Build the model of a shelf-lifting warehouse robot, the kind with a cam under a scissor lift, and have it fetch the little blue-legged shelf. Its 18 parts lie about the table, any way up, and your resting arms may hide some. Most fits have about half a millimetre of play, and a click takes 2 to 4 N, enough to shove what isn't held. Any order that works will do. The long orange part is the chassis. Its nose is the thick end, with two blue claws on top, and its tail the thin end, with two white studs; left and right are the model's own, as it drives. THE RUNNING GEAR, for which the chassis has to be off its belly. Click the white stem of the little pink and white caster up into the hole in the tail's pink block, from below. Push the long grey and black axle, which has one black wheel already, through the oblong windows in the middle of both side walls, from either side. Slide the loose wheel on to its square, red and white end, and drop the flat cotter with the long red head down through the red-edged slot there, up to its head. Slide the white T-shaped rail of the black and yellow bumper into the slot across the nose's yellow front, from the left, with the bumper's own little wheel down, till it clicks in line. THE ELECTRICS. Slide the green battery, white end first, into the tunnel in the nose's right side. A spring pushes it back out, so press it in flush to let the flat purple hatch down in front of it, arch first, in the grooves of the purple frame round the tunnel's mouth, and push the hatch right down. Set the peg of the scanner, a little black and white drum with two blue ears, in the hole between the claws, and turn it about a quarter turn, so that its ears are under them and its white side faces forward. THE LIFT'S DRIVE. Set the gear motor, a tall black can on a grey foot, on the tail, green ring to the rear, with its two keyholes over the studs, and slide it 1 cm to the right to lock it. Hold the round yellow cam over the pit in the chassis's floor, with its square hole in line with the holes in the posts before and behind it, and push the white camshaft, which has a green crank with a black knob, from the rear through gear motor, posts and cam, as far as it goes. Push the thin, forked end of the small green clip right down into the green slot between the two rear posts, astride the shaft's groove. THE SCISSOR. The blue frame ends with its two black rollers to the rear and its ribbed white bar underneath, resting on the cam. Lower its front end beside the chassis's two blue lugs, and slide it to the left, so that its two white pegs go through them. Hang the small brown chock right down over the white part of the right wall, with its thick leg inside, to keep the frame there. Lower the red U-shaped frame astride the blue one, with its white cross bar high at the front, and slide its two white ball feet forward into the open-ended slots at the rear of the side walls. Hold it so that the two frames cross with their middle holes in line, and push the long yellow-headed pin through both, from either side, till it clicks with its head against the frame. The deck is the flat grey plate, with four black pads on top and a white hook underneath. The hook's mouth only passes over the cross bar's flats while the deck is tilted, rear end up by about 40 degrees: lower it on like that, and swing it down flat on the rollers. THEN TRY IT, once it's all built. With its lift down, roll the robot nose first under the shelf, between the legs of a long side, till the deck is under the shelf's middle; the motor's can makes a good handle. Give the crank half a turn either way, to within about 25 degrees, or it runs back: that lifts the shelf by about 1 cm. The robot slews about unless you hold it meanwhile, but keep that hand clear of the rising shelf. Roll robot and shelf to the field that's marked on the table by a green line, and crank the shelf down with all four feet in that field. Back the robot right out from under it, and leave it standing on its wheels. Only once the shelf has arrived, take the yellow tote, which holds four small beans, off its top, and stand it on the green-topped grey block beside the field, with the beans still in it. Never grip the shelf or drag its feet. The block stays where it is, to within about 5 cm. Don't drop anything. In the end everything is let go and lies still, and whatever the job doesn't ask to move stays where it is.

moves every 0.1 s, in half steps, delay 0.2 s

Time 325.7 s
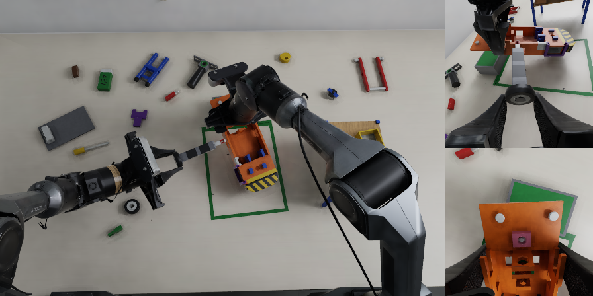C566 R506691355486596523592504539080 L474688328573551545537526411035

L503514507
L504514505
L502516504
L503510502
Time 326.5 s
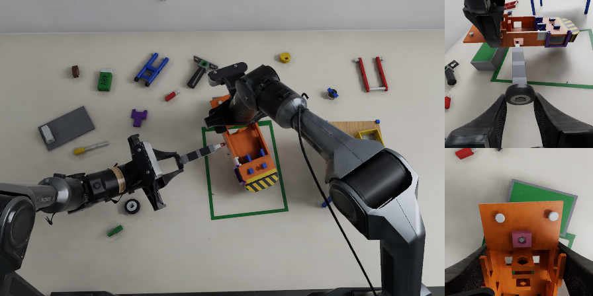C566 R506691355486596523592504539080 L474693329573551546536528411035

L499502497
L498504496497502501490
L498504496
hold
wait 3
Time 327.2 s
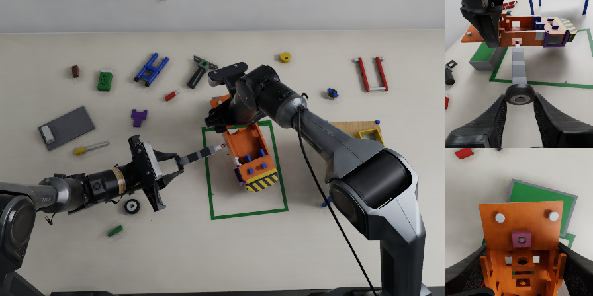C566 R506691355486596523592504539080 L474693328573552545536527411035

hold
hold
hold
hold
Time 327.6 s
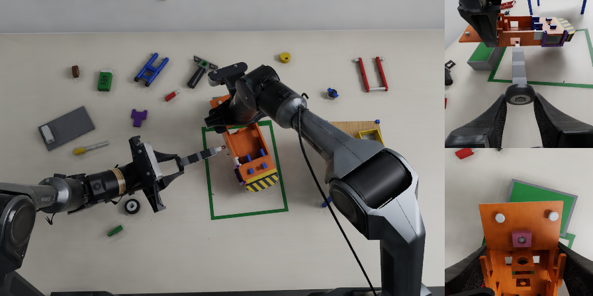C566 R506691355486596523592504539080 L474694328573552544535527410035

L498498503
L497498505503498502490
L497498505
L499498506
L500498504
L500498504
L497498505
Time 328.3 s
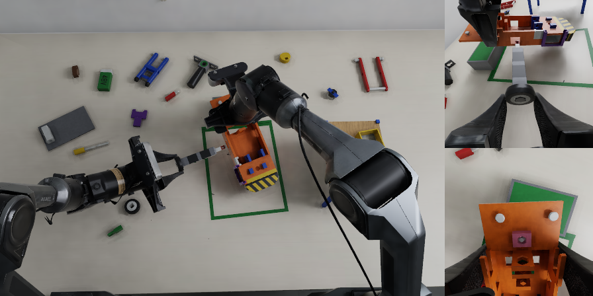C566 R506691355486596523592504539080 L474694328573552544535527410035

L497498505
hold
hold
hold
hold
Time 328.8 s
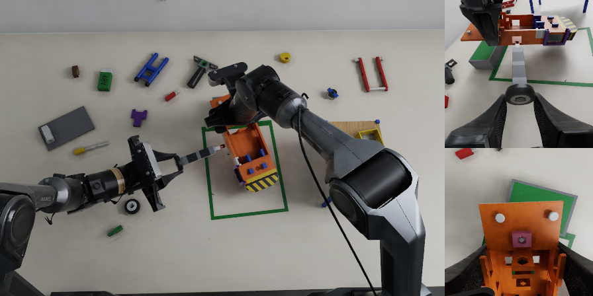C566 R506691355486596523592504539080 L474694328573552545536527411035

hold
L503498499
L506496499500502500490
L507498500
L510500499
L512500500
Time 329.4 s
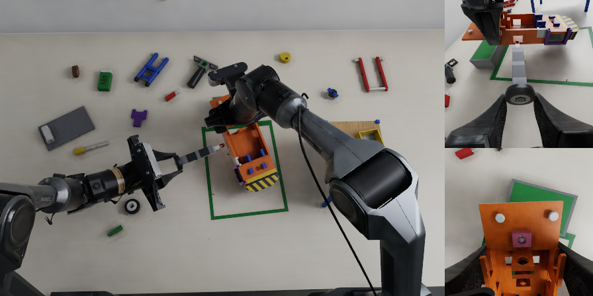C566 R506691355486596523592504539080 L473694329572552545536528411035

L512500503
L511500505
L511500505
L511502505
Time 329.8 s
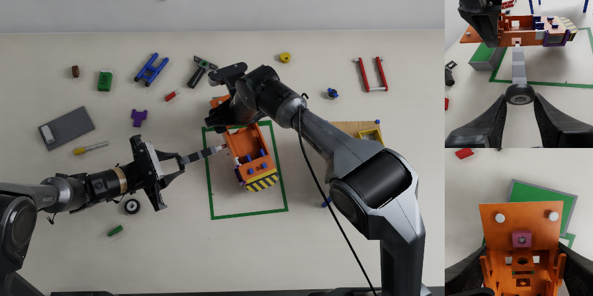C566 R506691355486596523592504539080 L475694329572552545535528411035

L511504505
L513504506
L517506506
L514508504
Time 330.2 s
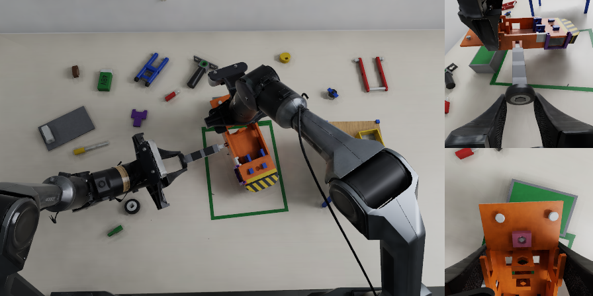C566 R506691355486596523592504539080 L476693329573552545535529411035

L516508505
L516508505
L516508505
L516508505
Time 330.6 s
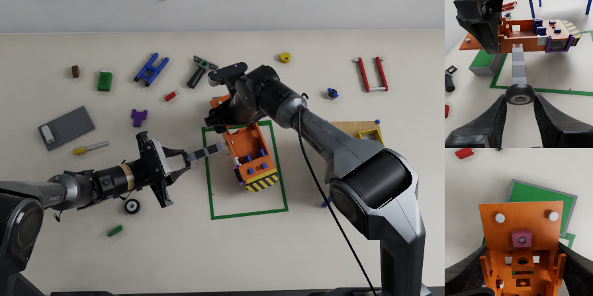C566 R506691355486596523592504539080 L478693330573552545535529411035

L517508506
L516508505
L516508505
L516508505
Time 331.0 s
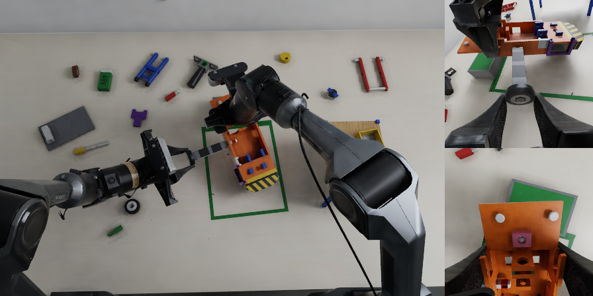C566 R506691355486596523592504539080 L480693331572552545535529411035

L516508505
R497498498 L517506506
R495498497 L520506505
R493498496 L521506504
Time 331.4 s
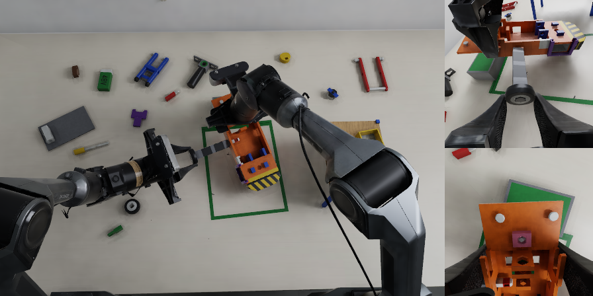C566 R507691356487596523592503539080 L482693332572552546535529411035

R491498495 L523504505
R488498493 L527504505
R488498493 L527502505
R486498492 L500500500500500500490
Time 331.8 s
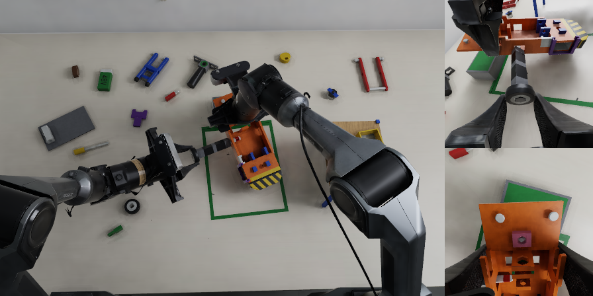C566 R509691356488596524592502539080 L483694333571553546536529411035

R483496489 L500500500
R483496489
R483496489
R485496491
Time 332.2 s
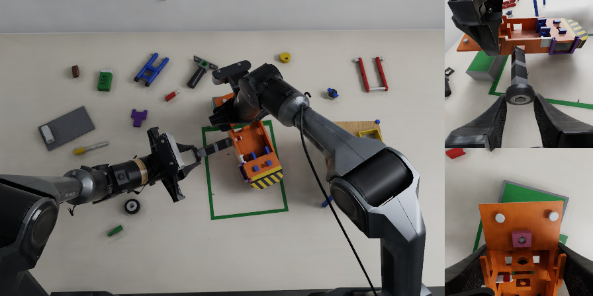C566 R509691357488596524592502539080 L483694334571553546536529411035

R485496491 L493498496
R485496491 L485496491
R485496491 L486496492
R490496494 L487494490
R497496498 L489494491
L489494491
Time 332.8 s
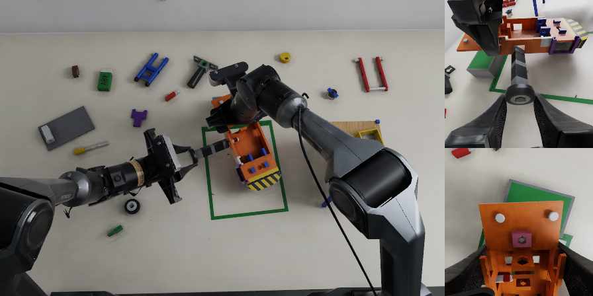C566 R507691356487596523592503540080 L481694332570554546536529411035

R505498503 L492494490494500494490
R510500504 L493496489488500493490
R511500505 L496498488478500486490
R513500506 L499498490468500483490
